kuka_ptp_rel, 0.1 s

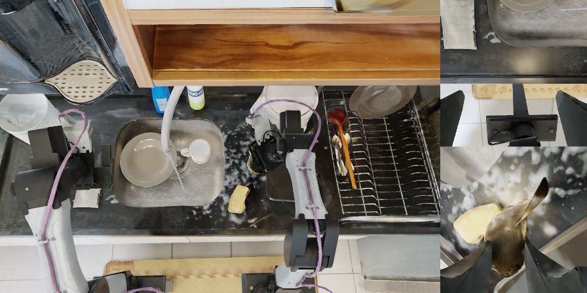R joints -2 103 85 -58 -32 -34, 357 -168 307, 21 53 -82, 63 -72 -30, 29. L joints 11 85 110 -87 6 9, 276 268 488, 47 -2 -88, -1 -100 2, 87. Camera 35 -47 1291, 36 -1 -93, -2 -100 0

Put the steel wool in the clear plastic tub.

R: PTP_REL {A1 -2.07, A2 -1.08, A3 -0.82, A4 0.34, A5 0.86, A6 0.26}
R: GRIP(0.0)
